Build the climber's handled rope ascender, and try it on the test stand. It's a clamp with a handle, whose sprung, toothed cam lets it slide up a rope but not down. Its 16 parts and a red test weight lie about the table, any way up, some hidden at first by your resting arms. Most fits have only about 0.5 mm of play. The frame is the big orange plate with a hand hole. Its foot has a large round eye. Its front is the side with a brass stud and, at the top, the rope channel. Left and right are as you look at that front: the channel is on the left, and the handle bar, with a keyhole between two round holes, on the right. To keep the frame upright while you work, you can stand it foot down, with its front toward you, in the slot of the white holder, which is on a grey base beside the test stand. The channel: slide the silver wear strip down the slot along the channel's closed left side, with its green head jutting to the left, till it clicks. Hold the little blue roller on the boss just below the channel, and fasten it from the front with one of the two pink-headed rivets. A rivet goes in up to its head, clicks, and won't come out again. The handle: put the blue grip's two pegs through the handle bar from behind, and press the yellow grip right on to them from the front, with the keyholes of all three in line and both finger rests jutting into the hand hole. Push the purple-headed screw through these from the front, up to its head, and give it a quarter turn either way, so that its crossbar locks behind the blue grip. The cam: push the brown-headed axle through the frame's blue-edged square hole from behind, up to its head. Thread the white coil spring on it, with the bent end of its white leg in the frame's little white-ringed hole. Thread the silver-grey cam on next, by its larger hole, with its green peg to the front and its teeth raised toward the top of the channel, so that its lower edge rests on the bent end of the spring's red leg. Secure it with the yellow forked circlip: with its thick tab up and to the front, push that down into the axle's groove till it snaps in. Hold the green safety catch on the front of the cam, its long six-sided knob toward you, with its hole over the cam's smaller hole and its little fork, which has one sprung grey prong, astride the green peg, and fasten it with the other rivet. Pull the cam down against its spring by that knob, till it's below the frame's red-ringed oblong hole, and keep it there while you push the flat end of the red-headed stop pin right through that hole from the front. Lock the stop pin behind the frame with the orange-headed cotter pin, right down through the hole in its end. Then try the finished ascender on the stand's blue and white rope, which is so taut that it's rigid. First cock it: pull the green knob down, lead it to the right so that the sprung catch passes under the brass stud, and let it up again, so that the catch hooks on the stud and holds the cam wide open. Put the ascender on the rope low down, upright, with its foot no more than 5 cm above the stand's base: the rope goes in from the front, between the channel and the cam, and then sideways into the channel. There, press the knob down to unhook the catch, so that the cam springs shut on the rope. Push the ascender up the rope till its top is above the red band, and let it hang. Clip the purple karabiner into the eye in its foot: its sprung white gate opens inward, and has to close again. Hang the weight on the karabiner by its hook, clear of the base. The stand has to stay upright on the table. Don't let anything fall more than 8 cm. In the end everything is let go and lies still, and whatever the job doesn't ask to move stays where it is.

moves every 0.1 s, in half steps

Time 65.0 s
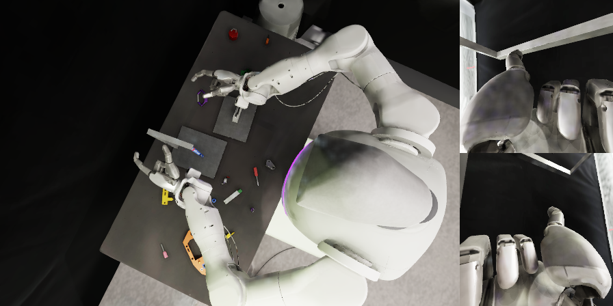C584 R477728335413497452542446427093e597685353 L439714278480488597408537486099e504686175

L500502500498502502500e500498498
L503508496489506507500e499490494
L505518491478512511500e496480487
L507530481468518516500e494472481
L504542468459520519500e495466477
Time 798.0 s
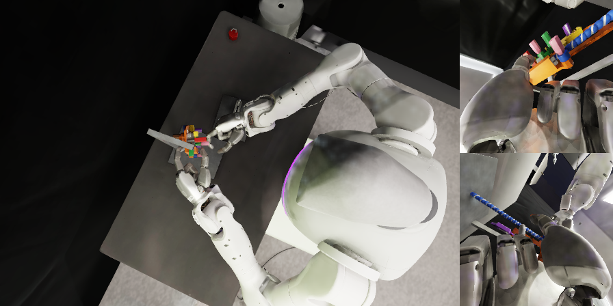C584 R490736283453535419582482445020e601700346 L473701276512522597401500512048e532710158

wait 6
L501498490
L501498480
L501500480
L502500484
L502502484
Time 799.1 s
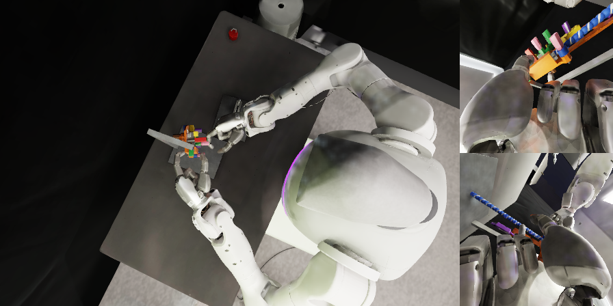C584 R490736283453535419582482445020e601700346 L473700272512521597401500512049e533709155

L500502484
L500500486
L502500488
L501500490
L501500490
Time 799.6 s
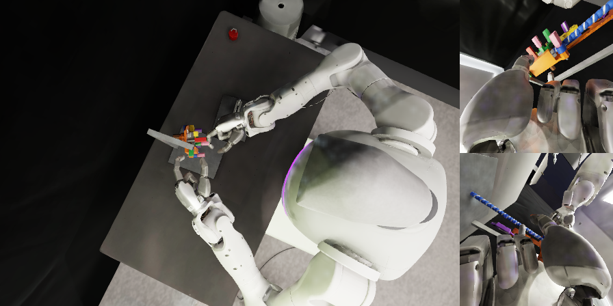C584 R490736283453535419582482445020e601700346 L473700268512521597401500512049e534707152

L501502492
L501502494
L501500494
L503500492e497488490
L503502492e497488490
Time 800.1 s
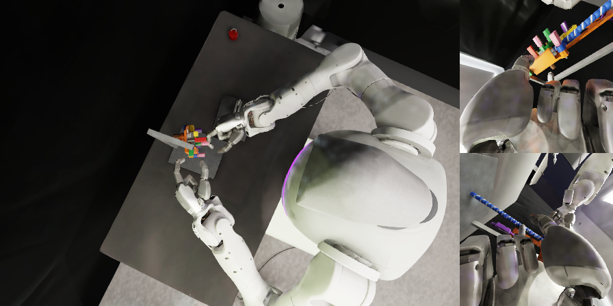C584 R490736283453535419582482445020e601700346 L473700266512521597401500512049e535705150

L501502492
L501500494
L501500494
L501500492
L501500492
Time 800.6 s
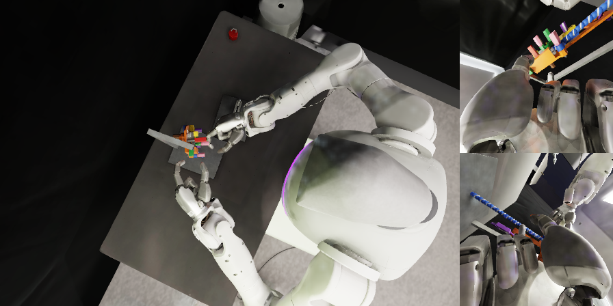C584 R490736283453535419582482445020e601700346 L474699264512521597401500512049e535704148

L501502492
L501502494
hold
hold
hold
hold
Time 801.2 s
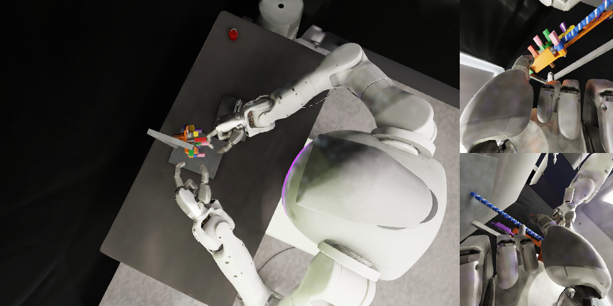C584 R490736283453535419582482445020e602699347 L474700263512521597401500512049e535703147

R527478524503508496540
R552454549505516493540
R541466544505514493526
R521484527503510496509
R515488520502508498500
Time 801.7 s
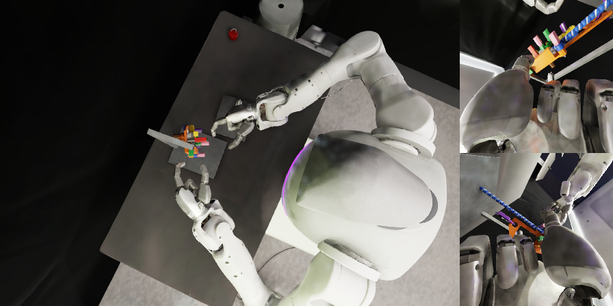C584 R498729291447540425575481437064e611692352 L474700263512521597401500512049e535703147

R515488520503506496500
R514488520503506496500
R514488520503506496500
R514488518500506498500
R511492522500506498500
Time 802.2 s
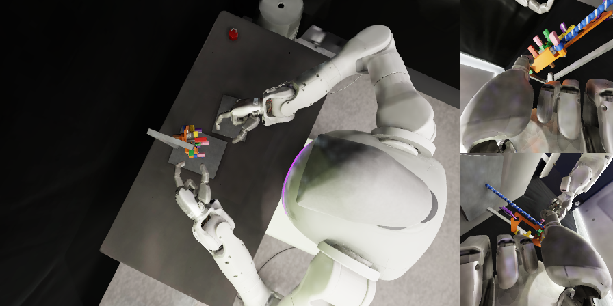C584 R502726296444543429571480432065e616688355 L474700263512521597401500512049e535703147

R509496525503508496500
R509496525503508496500
R508494527503508496500
R507494527503508496500
R507496525503508496500
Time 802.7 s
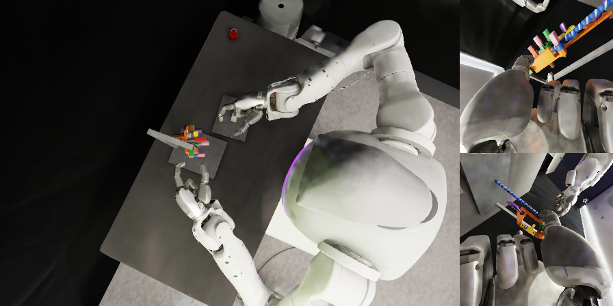C584 R504725303441546434565479427065e620685356 L474700263512521597401500512049e535703147

R507496523503508496500
R507496525503508496500
R505498527503508496500
R504498529503508496500
R505498527502508498500
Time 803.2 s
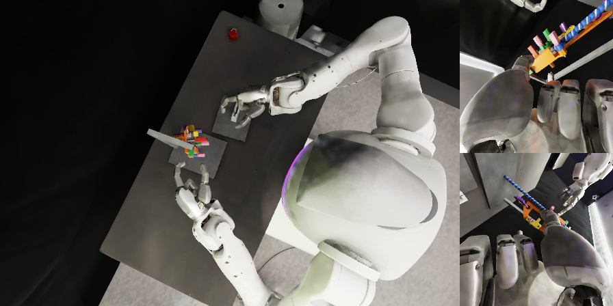C584 R506724310438550440558479422065e623682357 L474700263512521597401500512049e535703147

R505498527502508498500
R505498527503508496500
R504498529503510496500
R502500518500506498500
R502500516500504498500
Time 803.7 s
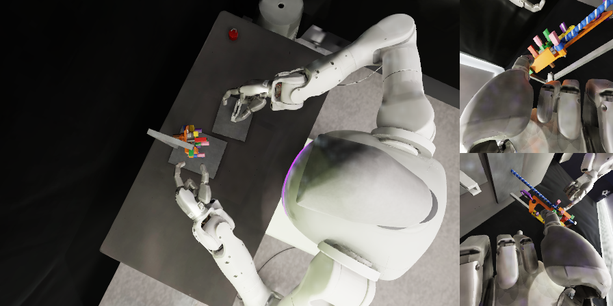C584 R507724317435553445552479418065e626680357 L474700263512521597401500512049e535703147

R505498523503506496500
R505498527503508494500
R505498527503508496500
R505498527503508496500
R504500529503510496500
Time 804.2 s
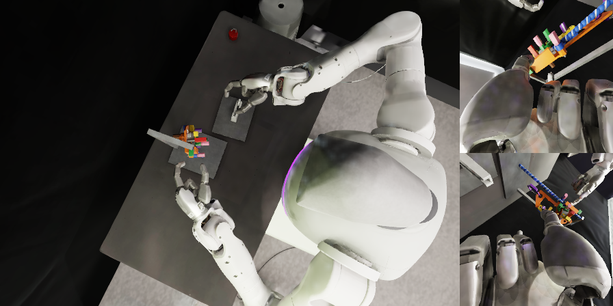C584 R508723324433557451545479413065e628677357 L474700263512521597401500512049e535703147

R505498527503510496500
R504498517
R504498519502504498500
R503500525503506496500
R505500527503508496500
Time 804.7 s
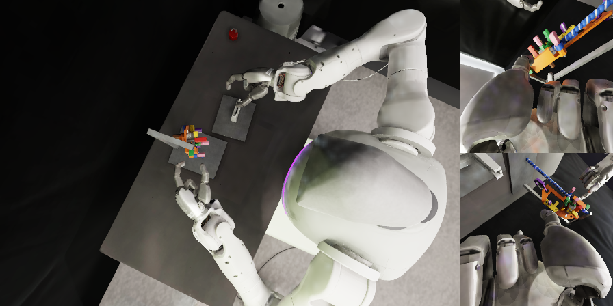C584 R509723329432559456540480411065e629676357 L474700263512521597401500512049e535703147

R505498527503508496500
R505498527503508496500
R505498527503508496500
R505498527503508496500e502484502
R504500517500506498500e499484504
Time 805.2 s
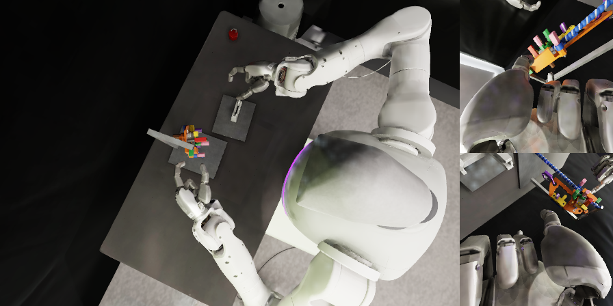C584 R511723337431563463532480407065e630673358 L474700263512521597401500512049e535703147

R502500518500506498500
R503502525503508496500
R505504527503508496500
R502504529502506498500
R502502529503508496500
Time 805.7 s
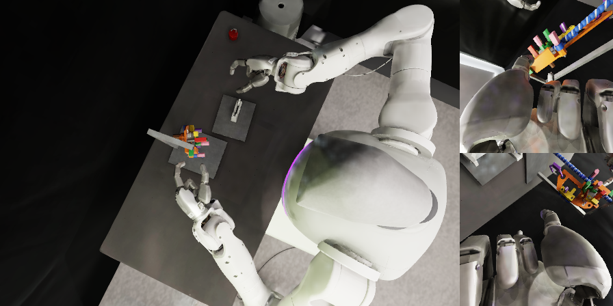C584 R512723344431565469525481405065e631671358 L474700263512521597401500512049e535703147

R505502527503508496500
R505502525503506496500
R503506525503506496500
R501510526502506498500
R501512524502506498500
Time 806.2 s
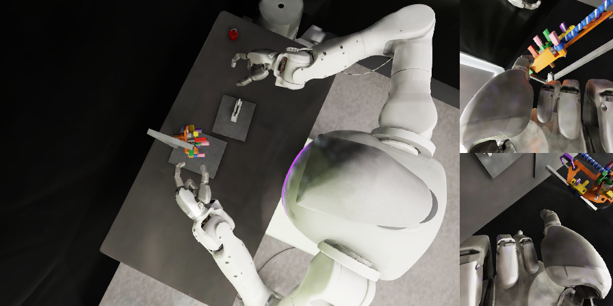C584 R512724350431568475518483403065e631671358 L474700263512521597401500512049e535703147

R503512523503506496500
R503512525503508496500
R501512524502506498500
R501512524500506498500e492490503
R501514522501506496500e492490503
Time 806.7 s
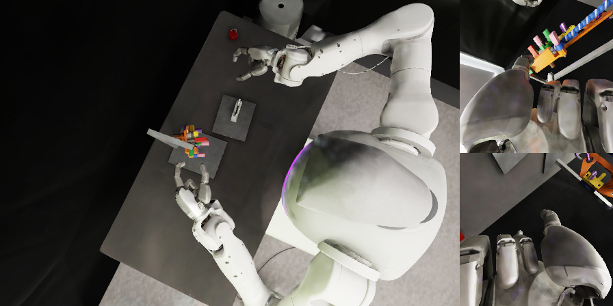C584 R513728358432570481511484402065e630670358 L474700263512521597401500512049e535703147

R499508524502506498500
R501514522502506498500
R501514522503506496500
R501514522503506496500
R501514522
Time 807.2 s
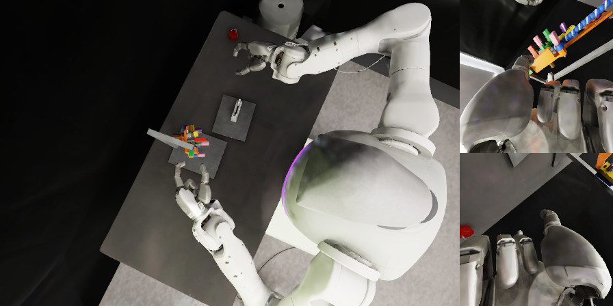C584 R514731364432572486506486401065e628670359 L474700263512521597401500512049e535703147

R501514522500504498500
R500510514
R500510514500504498500
R501514520503506496500
R503514523503506496500
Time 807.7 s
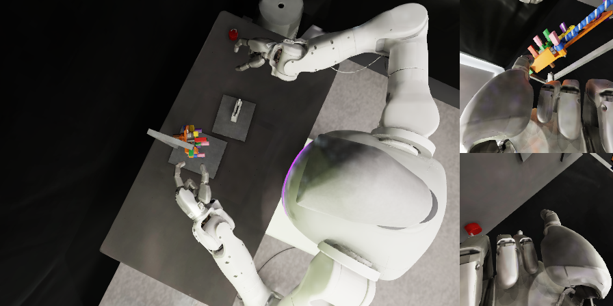C584 R514735370433574490501487401065e627671359 L474700263512521597401500512049e535703147

R501512522502506498500
R501514522502506498500
R499514522500506498500
R501514522500506498500
R500508514
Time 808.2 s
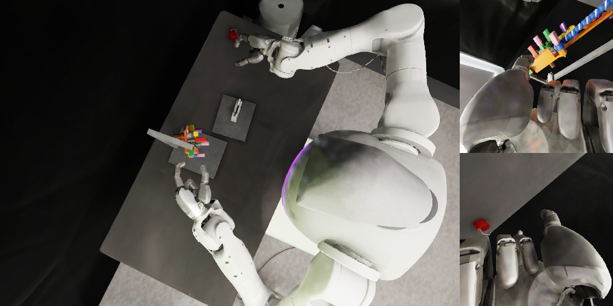C584 R514738376434575495495488401065e625671359 L474700263512521597401500512049e535703147

R500510514502504498500e488490502
R501514520503504496500e483490504
R499510522503504496500
R499512522500506498500
R501514522500506498500
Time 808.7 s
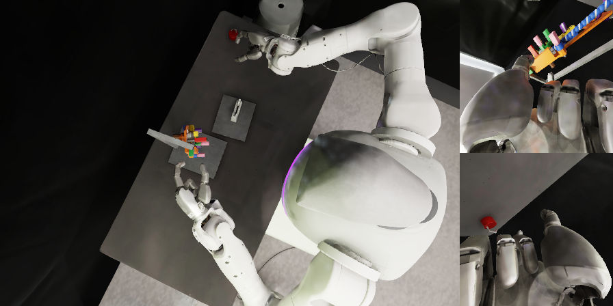C584 R515741382436577499490490401065e622671359 L474700263512521597401500512049e535703147

R501516522503506496500
R501516522503506496500
R500508512
R500508514500502500500
R499512520500504498500e482492502
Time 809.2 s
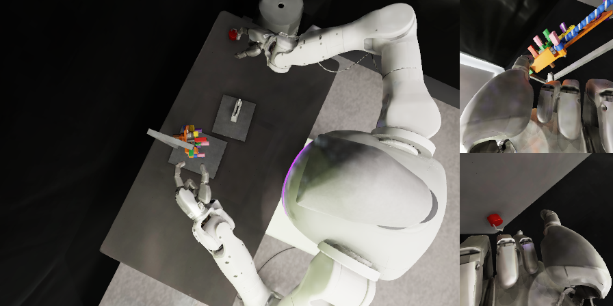C584 R515744387438578503485492401065e619671359 L474700263512521597401500512049e535703147

R501514522503506496500e478490501
R499512522502506498500
R499514522500506498500
R501514522502506498500
R501514522503504496500
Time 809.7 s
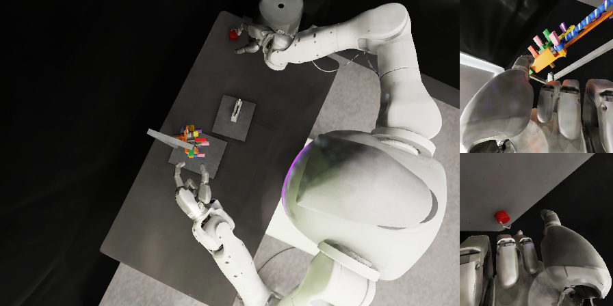C584 R516747394440580508479494402065e615671359 L474700263512521597401500512049e535703147

R500510514
R500510512500504498500e482490502
R502514518500506498500e476488501
R499512522502504498500
R499512522502504498500
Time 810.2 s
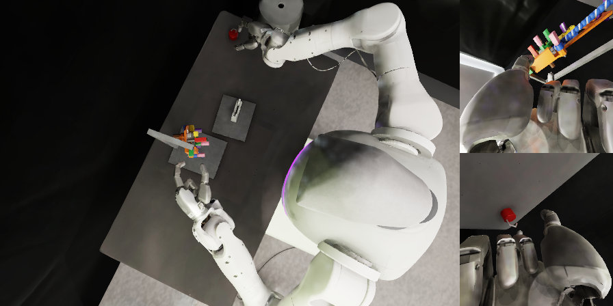C584 R516751399442581511475496403065e611670359 L474700263512521597401500512049e535703147

R499514522502506498500
R499514522503506496500
R499514520501504496500
R500510512500504498500e480492499
R500508512e478488499
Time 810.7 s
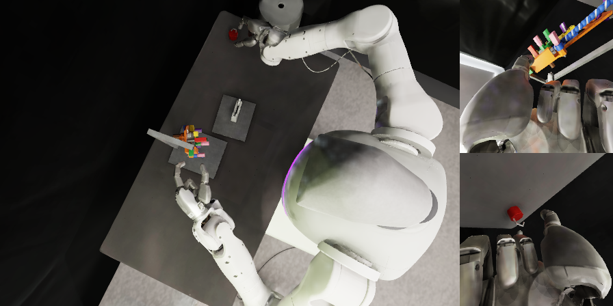C584 R517754404445582515470497405065e606671359 L474700263512521597401500512049e535703147

R500508516502502498500
R500508514502504498500
R501508510
R501508510500504498500
R499508510
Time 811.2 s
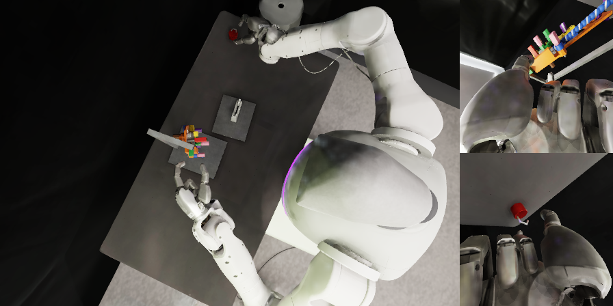C584 R517755408446582518467499405065e603671358 L474700263512521597401500512049e535703147

R499508508
R499506506500502500500e480490497
R499504506e478486497
R497502508
R499504506502502498500
